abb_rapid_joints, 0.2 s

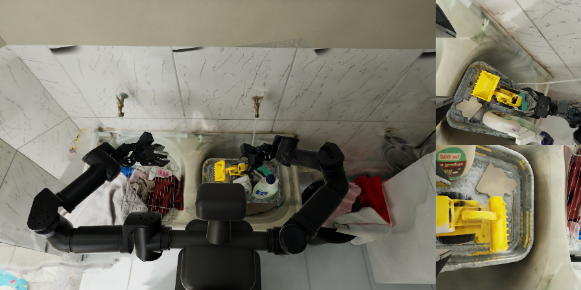R joints 86 -134 -53 -96 -56 8 35, 432 -116 59, -6 59 -80, 100 5 -3, 71. L joints -43 95 -46 -127 67 29 -37, 394 253 252, 32 -69 -65, -91 -42 0, 69. Camera -147 -4 1326, 49 1 -87, 2 -100 0
T_ROB_R: MoveAbsJ [85.8,-134.0,-53.3,-96.3,-55.8,8.5,35.4], vmax, fine, tool0;
T_ROB_R: g_MoveTo 71.1;
T_ROB_L: MoveAbsJ [-42.8,95.2,-45.7,-126.7,67.4,28.5,-37.3], vmax, fine, tool0;
T_ROB_L: g_MoveTo 69.3;

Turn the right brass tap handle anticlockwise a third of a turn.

T_ROB_R: MoveAbsJ [81.6,-131.3,-53.4,-99.6,-56.6,10.8,37.4], vmax, fine, tool0;
T_ROB_R: g_MoveTo 71.8;
T_ROB_L: g_MoveTo 70.4;
